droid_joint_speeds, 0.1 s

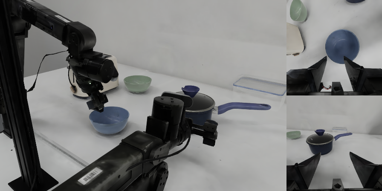R joints 4 -1 1 -10 -1 -4, 241 -285 113, 98 9 -19, 10 -99 4, 88. L joints -75 103 84 -75 -30 -49, 162 20 105, 44 20 -88, -38 -84 -38, 52. Camera -300 -555 433, 71 59 -38, 64 -77 0

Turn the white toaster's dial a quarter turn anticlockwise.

[0.00, 0.00, 0.00, 0.00, 0.00, 0.00, 0.00, 0.09, -0.40, -0.56, 0.12, -0.31, 0.02, 0.40]
